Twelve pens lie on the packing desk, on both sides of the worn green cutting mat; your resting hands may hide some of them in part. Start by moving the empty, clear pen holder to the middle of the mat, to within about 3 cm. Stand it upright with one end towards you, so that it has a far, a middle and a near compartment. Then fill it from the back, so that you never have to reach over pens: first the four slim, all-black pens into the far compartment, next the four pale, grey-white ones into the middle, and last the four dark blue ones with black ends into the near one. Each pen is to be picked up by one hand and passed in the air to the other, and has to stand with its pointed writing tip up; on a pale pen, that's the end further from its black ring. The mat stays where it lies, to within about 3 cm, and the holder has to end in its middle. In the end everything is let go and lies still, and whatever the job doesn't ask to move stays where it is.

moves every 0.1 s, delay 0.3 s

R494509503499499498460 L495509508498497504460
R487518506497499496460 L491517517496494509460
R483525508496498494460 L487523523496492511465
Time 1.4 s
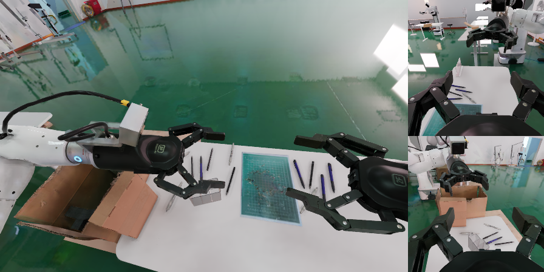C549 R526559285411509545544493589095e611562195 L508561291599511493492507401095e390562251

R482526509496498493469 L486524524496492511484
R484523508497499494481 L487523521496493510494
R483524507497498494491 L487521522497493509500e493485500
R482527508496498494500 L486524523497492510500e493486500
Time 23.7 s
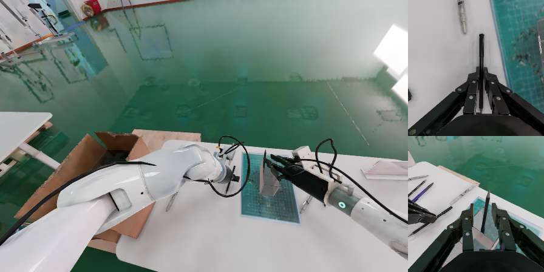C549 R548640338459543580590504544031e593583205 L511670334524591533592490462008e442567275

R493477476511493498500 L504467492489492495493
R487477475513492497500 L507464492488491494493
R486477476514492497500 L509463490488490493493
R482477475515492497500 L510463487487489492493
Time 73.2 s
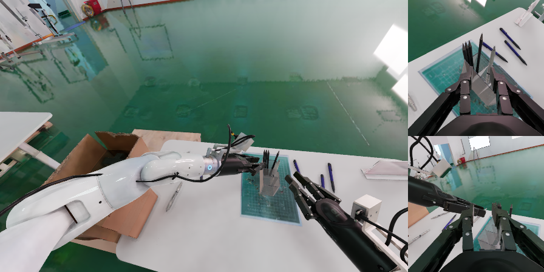C549 R553616307462507592591523535032e584590166 L541640335574558534555476420030e421570269

L480510521495490503500
L479512523495489503500
L479512523495490503500
L481512523495490503500
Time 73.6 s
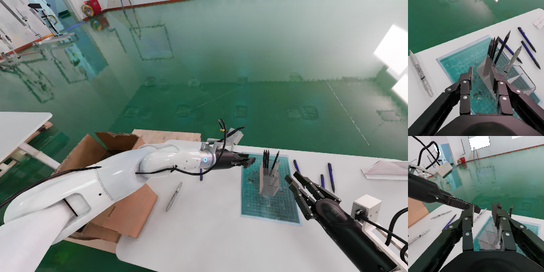C549 R553616307462507592591523535032e584590166 L533645343567564538566471431030e422568271

L480513524495488503500e514502503
L482511521496489503500e514502503
L484512517495489503500
L484511517496490504500
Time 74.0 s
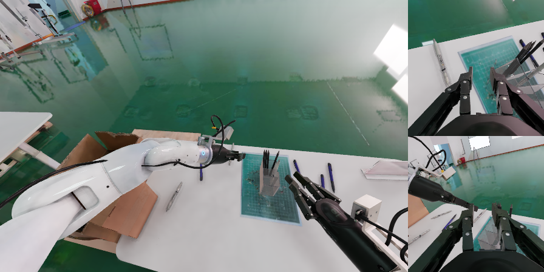C549 R553616307462507592591523535032e584590166 L523650353558570543578469445031e425567272

L487508516497492503500
L491507511498494502500
L492505509498494502500
L494504508499495502500
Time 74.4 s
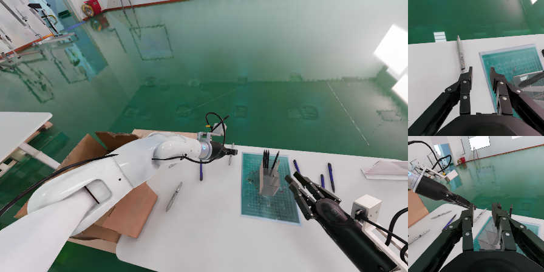C549 R553616307462507592591523535032e584590166 L516655360548575546586470460031e431567274

L494503507499496502500
L495504505499496501500
L495502505499496501500
L495502505499497501500
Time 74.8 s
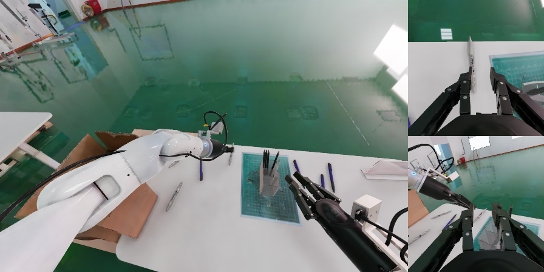C549 R553616307462507592591523535032e584590166 L513658364542577548590471468031e435566275

L495502506499497501500
L497502504500497501500
hold
hold
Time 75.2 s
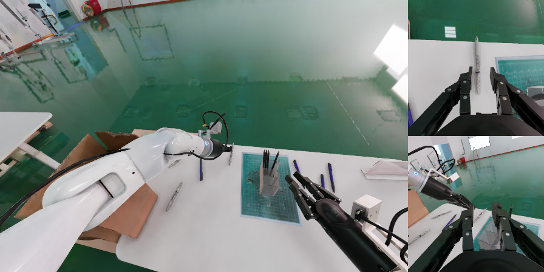C549 R553616307462507592591523535032e584590166 L510660366538579549592472473031e437566276

hold
hold
hold
hold
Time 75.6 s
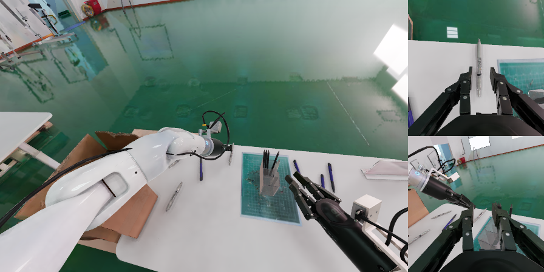C549 R553616307462507592591523535032e584590166 L510660367537579550593472475031e439566276

hold
R499500502499499500500 L501510500499500500500
R498500503498498501500 L503520500
R497501504498498502500 L507525498498500500500
R496502504497498503500 L511524497
R494502505496497504500 L510516499
R495501507496497504500 L508512499
R494502507496496504500 L504508501500499499485
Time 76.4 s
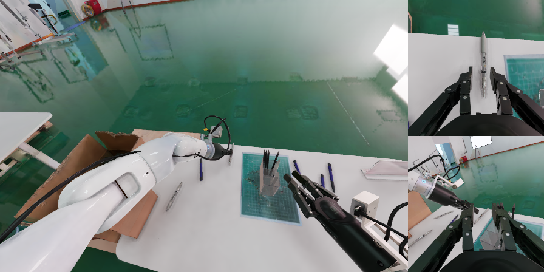C549 R552616308460508591589527537032e586590168 L511668366536580548593474475031e444568275

R492502507495496504500 L503506500500499499485
R492501507495496505500 L502503500500500499474
R492501507495496505500 L502501500500500500481
R491501508494496505500 L499501500500499500491
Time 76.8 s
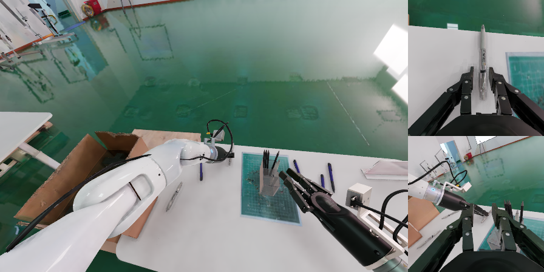C549 R549616311455511588585536539032e589588173 L513673366536580548593473475022e449569274

R490501508494496505500 L498501500500500500492
R490502508494496505500 L497497500500500500492
R489502508493496505500 L496493501
R489501508493496505500 L495484502500501500492
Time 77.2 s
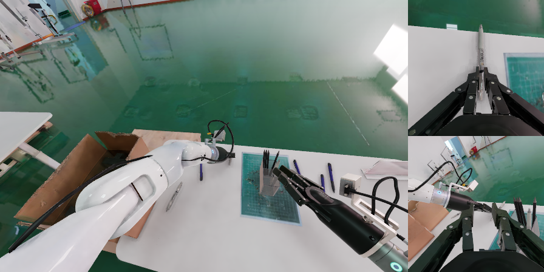C549 R545616314449514585579546541032e593586180 L514673366537580548593472475008e450569274

R490501508494497505500 L493477503500502499492e478487509
R489501508493497505500 L493471502502506497492e465489506
R488500508493496505500 L493472496503509495492
R489499508493496504500 L491473489504510493492
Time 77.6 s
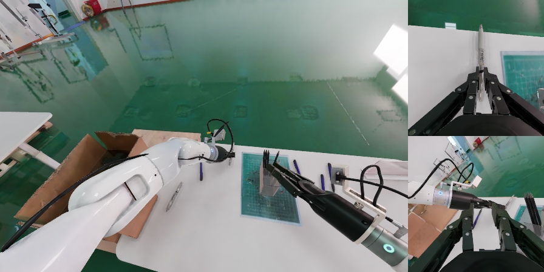C549 R540616317443517580572557539032e596584187 L514670365538580547592471474008e445569274

R489500507493497504500 L491474483506511492494
R489500506494497504500 L491474481507511492500
R490501506493497504500 L491474479507511492500
R493500505495498502500 L493481486505506494500
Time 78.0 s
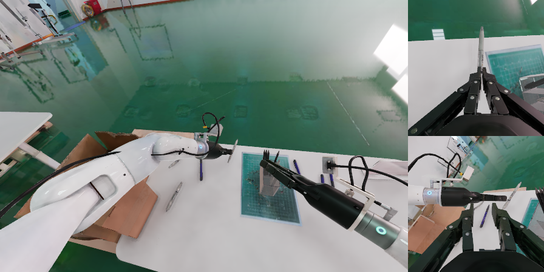C549 R536616321437521575566566536032e598581195 L514658361551574544584466458002e430567274

R500500500500500500500 L500500500500500500500
R500500500500500500500 L500500500500500500500
L501494498
R500499502 L495498501
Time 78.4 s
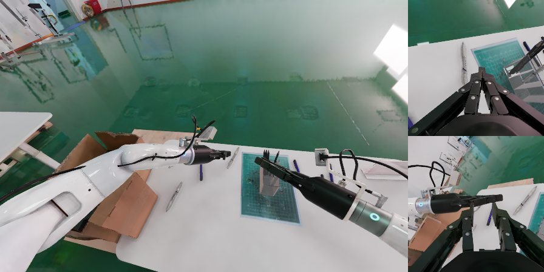C549 R532616323434523572561572533032e598579201 L512650354562566542575463446000e415569267

L498499503
L499498503
L499498502
L499499502
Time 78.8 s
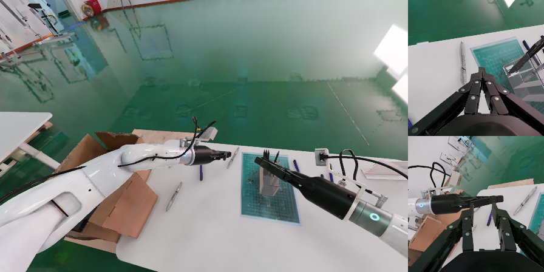C549 R532615323434523572561572533032e598579200 L512650353563565542575463445000e415569267

L499499502
L499499502
L499499503
L500502506501501504528
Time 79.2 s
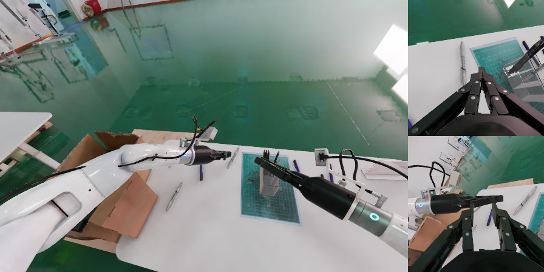C549 R532616323434523572561572533032e598579201 L512650353563565542575463445000e416569268

L501506509503502507528
L505507512504504510522
L504511514504504513506
L505504510503503508500
L506503508503503507500
L501508509503502509500
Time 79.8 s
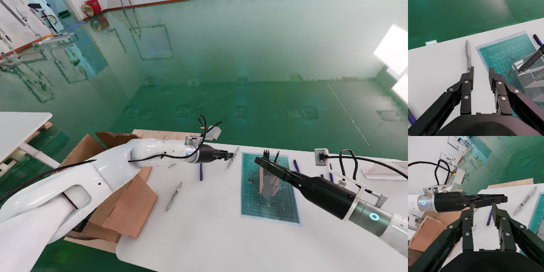C549 R532616323434523572561572533032e598579201 L512654356556571542577474441027e421567271

L505505509504503508500
L504503507503502506500
L502503506502501505500
L502503506502502506500
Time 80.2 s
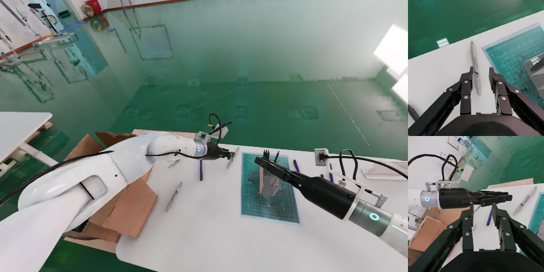C549 R532616323434523572561572533032e598579201 L514657359549576543577486438027e429564275

L502503506502501506500
L503502507502501505500
L503502506502502505500
L502500504501501503500
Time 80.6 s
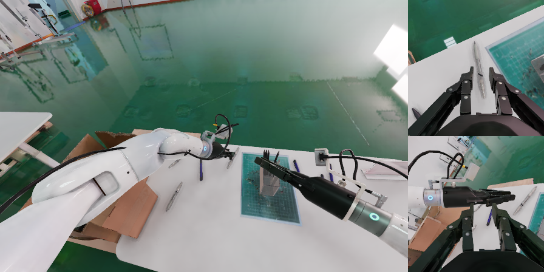C549 R532616323434523572561572533032e598579201 L514659361543579544576494436027e434563277

L502498502
L500498502
L499499502
L499499502
